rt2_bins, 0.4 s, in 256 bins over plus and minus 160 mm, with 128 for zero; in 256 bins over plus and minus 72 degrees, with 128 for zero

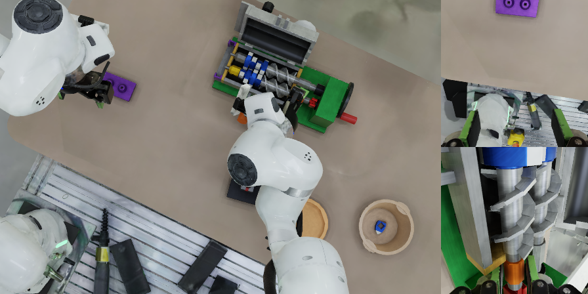R 592 -42 78, 70 -13 -70, 71 3 70, 26. L 353 367 248, -16 -1 -99, 21 -98 -2, 76. Camera 275 16 1325, 10 5 -99, 44 -90 0

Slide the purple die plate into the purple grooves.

0 119 127 137 128 128 128 179 146 132 96 127 134 125 32
